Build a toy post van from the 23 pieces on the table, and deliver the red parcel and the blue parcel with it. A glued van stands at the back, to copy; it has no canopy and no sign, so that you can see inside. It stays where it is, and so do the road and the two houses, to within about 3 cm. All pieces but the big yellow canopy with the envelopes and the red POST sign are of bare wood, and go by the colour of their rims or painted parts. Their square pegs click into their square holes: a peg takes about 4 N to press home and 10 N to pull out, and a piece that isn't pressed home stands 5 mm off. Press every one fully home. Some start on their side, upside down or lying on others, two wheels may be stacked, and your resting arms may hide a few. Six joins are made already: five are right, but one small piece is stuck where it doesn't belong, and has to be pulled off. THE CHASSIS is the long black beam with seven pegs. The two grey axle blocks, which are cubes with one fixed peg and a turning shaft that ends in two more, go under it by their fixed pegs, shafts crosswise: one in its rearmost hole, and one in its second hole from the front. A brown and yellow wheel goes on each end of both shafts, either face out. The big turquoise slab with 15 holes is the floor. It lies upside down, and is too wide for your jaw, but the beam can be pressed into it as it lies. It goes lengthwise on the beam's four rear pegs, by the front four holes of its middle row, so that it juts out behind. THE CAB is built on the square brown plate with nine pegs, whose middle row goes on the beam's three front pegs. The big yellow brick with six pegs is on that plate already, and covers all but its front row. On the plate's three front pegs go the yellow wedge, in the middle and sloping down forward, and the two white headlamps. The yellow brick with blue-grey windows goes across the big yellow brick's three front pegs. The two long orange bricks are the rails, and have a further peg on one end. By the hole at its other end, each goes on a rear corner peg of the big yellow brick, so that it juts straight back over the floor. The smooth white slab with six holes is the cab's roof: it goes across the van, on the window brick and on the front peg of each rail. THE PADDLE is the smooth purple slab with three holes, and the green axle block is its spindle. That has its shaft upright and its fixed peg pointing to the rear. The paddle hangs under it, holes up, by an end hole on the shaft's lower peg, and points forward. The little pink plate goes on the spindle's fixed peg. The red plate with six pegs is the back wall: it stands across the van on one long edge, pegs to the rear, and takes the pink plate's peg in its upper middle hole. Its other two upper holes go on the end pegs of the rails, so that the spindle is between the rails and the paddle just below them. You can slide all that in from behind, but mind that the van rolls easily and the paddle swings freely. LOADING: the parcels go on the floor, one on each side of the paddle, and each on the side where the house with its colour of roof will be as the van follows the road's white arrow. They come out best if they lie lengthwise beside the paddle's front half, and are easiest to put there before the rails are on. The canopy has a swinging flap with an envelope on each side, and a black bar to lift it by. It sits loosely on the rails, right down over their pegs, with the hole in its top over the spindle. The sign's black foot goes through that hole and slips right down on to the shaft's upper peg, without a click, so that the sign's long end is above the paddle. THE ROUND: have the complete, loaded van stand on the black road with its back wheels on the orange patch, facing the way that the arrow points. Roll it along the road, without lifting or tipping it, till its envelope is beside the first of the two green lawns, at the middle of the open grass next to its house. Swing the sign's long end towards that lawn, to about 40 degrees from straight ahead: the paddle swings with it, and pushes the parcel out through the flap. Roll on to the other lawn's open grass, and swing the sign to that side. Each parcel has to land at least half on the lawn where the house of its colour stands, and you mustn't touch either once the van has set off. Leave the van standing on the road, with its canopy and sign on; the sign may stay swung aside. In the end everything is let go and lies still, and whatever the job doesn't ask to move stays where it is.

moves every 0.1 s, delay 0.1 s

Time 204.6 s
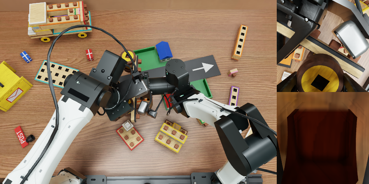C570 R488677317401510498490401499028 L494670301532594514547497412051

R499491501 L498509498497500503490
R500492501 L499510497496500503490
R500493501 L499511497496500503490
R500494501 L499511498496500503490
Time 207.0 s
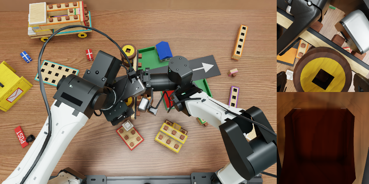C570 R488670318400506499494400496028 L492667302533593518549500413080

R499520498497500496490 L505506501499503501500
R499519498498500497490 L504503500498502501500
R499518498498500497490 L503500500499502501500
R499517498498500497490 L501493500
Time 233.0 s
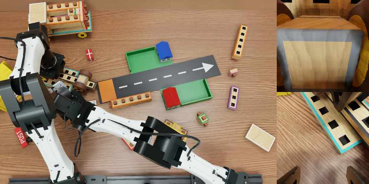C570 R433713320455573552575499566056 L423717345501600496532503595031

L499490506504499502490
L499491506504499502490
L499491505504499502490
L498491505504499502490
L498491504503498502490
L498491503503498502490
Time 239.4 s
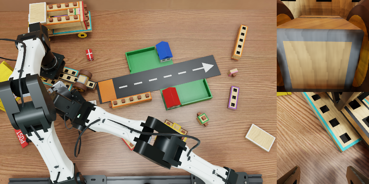C570 R433713320455573552575499566056 L423716346499600499531501595031

L493486501
L491484502
L493486503
L493488507503500500490
L496490509504501500490
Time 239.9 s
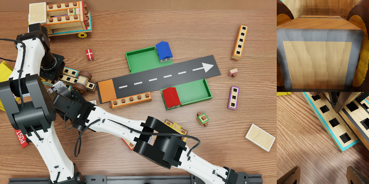C570 R433713320455573552575499566056 L423716344499600497531503595031

L498493509504501500490
L499493509504501500490
L499493508503501500490
L498493507
L498493507
L497493507
L497493507
L498493507
L499493507
L499495505
L500497503
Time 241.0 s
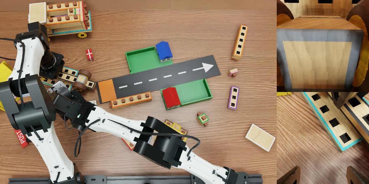C570 R433713320455573552575499566056 L422715346499600499531501595031

L500498502
hold
hold
hold
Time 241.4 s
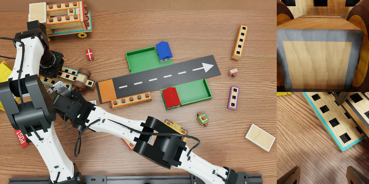C570 R433713320455573552575499566056 L422714347499600500532500595031

hold
L501502499
L502503499500499500490
L502505498
L502506498
L502506497
L503506496
L503506496
L503506495
L502506495
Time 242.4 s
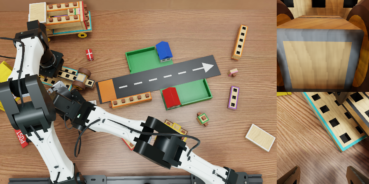C570 R433713320455573552575499566056 L422714347498600501532499595031

L502506494
L502504495
L501502498
hold
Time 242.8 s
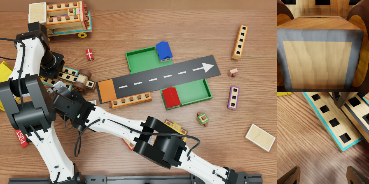C570 R433713320455573552575499566056 L422716346499600500531501595031

hold
hold
L501500499
L502501498498500499490
L502500499
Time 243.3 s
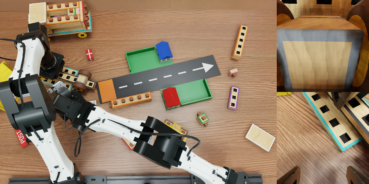C570 R433713320455573552575499566056 L422716346499600500531501595031

hold
hold
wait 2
L500499503
L500500503
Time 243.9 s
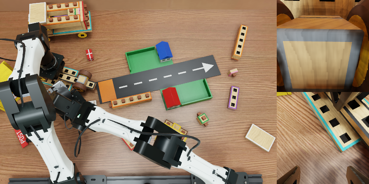C570 R433713320455573552575499566056 L423716345499600499531501595031

L500500502
hold
hold
hold
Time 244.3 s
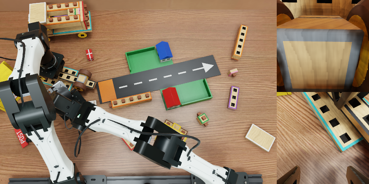C570 R433713320455573552575499566056 L422716346499600499531501595031

L500501502502500501490
L500502505
L500502503
L500502502
L500501502
L500501503
L500501503
L500501503
L500501502
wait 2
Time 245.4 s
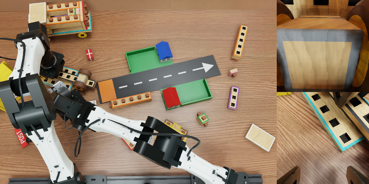C570 R433713320455573552575499566056 L422716347499600500530500595031

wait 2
L501500499
hold
L501501499
L500502499
L500503498
L500504498
L501505497
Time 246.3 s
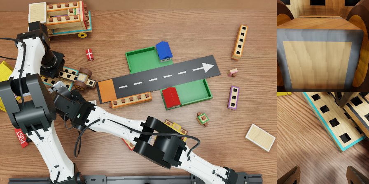C570 R433713320455573552575499566056 L422716348499600501531499595031

L501506495
L501506495
L501505494
L501505494
L501506494
L501506494
L501505495
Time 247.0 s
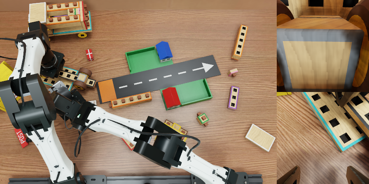C570 R433713320455573552575499566056 L422716348499600502531499595031

L501505495
L501505495
L501505495
L501505495
L501505495
L501505496
L501505496
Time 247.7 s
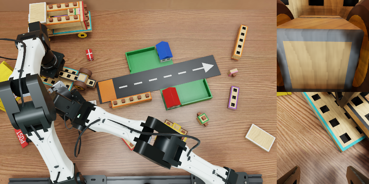C570 R433713320455573552575499566056 L423716348499600502530498595031

L501505496
L501505496
L500502498
L500499499
L500496500
L500492501
L497490503
L494488505
L492486504
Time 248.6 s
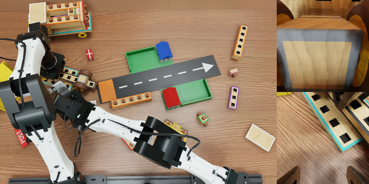C570 R433713320455573552575499566056 L423716345500600498530502595031

L490485504
L490485503503501501490
L492487504503501501490
L493489504503501501490
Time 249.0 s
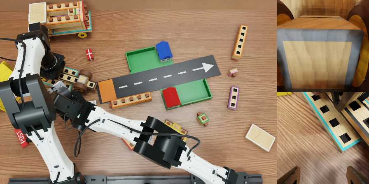C570 R433713320455573552575499566056 L423716345500600498531502595031

L495491505503500501490
L497493505503500501490
L497494504
L497494504
L496494504
L496494504
L496494504
L496494503
L497494504
L497494503
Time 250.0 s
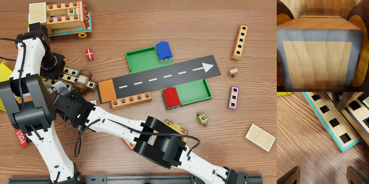C570 R433713320455573552575499566056 L423716345500600498531502595031

L498494503
L498494503
L498494503
L498494503
L498494503
L498494503
L498494502
L498494503
L498495503
L499495503
L499496501
L500497500
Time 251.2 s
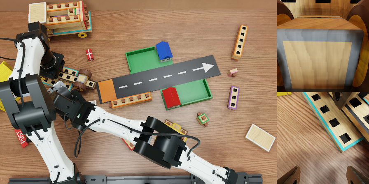C570 R433713320455573552575499566056 L423715346500600499531501595031

L500497501
L500497501
L500499500
hold
hold
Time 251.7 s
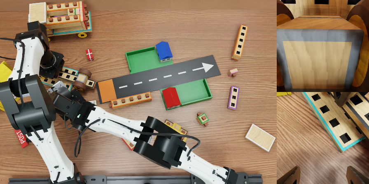C570 R433713320455573552575499566056 L422714346499600500531500595031

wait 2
L501502499
L501503499
L501504499
L501505499
L501505499
L501505499
L501506499
L501505499
L501505498
L501505497
L501505497
L501505497
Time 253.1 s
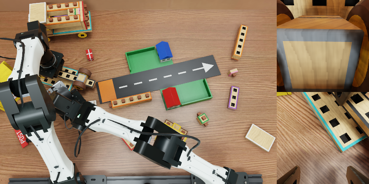C570 R433713320455573552575499566056 L422715347499600501531499595031

L501504497
L501503498
L501503499
L501502500
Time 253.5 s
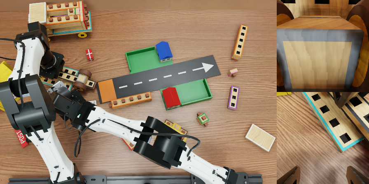C570 R433713320455573552575499566056 L422715346499600500531500595031

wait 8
L500502500
L500503500
L500504500
L500504500
L500505499
L500506498
L502506498
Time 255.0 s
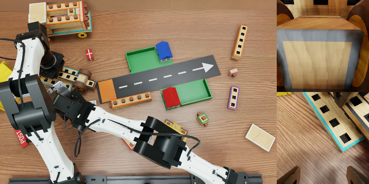C570 R433713320455573552575499566056 L422715347499600501531499595031

L505505497
L502504496
L499503494
L497502496
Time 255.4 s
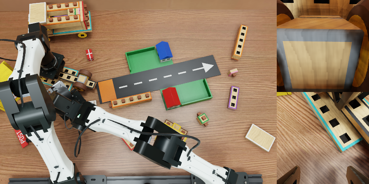C570 R433713320455573552575499566056 L423717346499600500531500595031

L495500499
L497498503
L498498506
L500498507
L503498507
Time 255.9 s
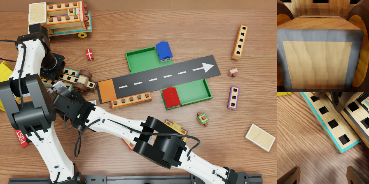C570 R433713320455573552575499566056 L423717346499600500531500595031

L503499503
L502499500
L500500500
L499502499499500500490
L499501499
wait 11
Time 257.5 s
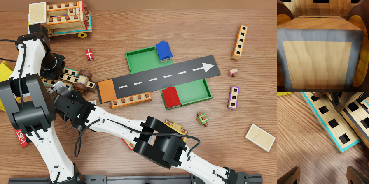C570 R433713320455573552575499566056 L423718346499600500531501595031

hold
L501514496497500499490
L503527490494500499490
L503532487493500498490
L505545480489500497490
L507559474485500496490
L508563472484500496490
L508561472484500496490
L508557472485500496490
L507557472485500496490
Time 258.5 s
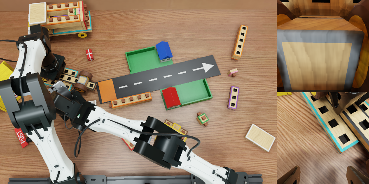C570 R433713320455573552575499566056 L423719346499600499531501595031

L507557472485500496490
L506541479489500497490
L505524486494500498490
L503513491497500499490
L502503496500500500490
L502503496
L501504495
L501504495
L501504495
L502504495
L502504495
L501504495
L501504495
L501504496
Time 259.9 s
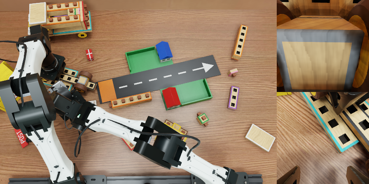C570 R433713320455573552575499566056 L422719346499600500531500595031

L501504496
L501504496
L501504496
L501504496
L501501498
L500498499500500500490
R506486505500499503500
R513473511500498505500
R525450516500496508496 L500493501
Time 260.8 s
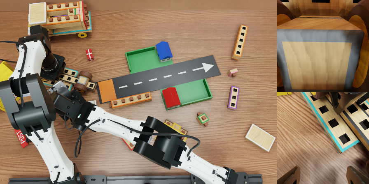C570 R434715320455573551575499567056 L422719346499600501531500595031

R533422526501496513500 L499487502
R539405528503495516500 L498475505
R543405525505494517500 L497464509
R553411527508496515500 L494454515503502501490
